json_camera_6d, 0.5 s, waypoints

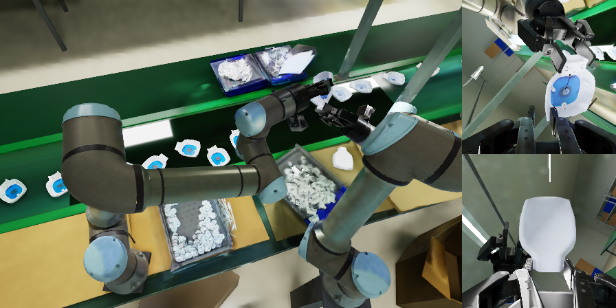R 295 -146 876, -86 -43 -26, -25 -6 97, 45. L 279 -209 805, 77 -42 47, -55 -7 83, 24. Camera 1065, 1 -54 -84
{"right": {"position": [0.295, -0.146, 0.876], "rotation": [0.433, -0.899, 0.056, -0.255, -0.063, 0.965], "gripper": 0.045}, "left": {"position": [0.279, -0.209, 0.805], "rotation": [0.319, 0.904, 0.284, -0.546, -0.070, 0.835], "gripper": 0.024}}

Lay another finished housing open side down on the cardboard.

{"right": {"position": [0.297, -0.144, 0.877], "rotation": [0.429, -0.903, 0.026, -0.246, -0.089, 0.965], "gripper": 0.005}, "left": {"position": [0.265, -0.207, 0.789], "rotation": [0.318, 0.905, 0.283, -0.547, -0.069, 0.834], "gripper": 0.023}}
